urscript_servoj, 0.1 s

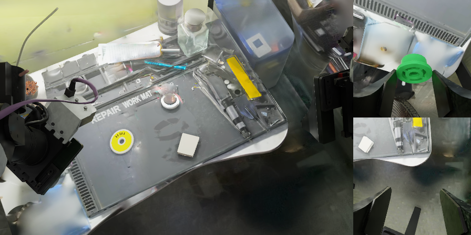R joints -9 71 63 -47 -22 -12, 295 -238 180, 57 29 -77, 24 -95 -18, 75. L joints -1 88 65 -56 9 47, 282 245 96, 18 -16 -97, -74 -67 -3, 54. Camera 53 35 806, 39 -4 -92, -11 -99 0
servoj([-0.1506, 1.2459, 1.0933, -0.8217, -0.3841, -0.2175]) # right
rq_move(36) # right
servoj([-0.0179, 1.5405, 1.1321, -0.9799, 0.1574, 0.8142]) # left
rq_move(98) # left

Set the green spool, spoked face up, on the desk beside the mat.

servoj([-0.1181, 1.2331, 1.0994, -0.8731, -0.2052, -0.3126]) # right
rq_move(34) # right
servoj([-0.0076, 1.5911, 1.1406, -1.0751, 0.0691, 0.8628]) # left
rq_move(129) # left
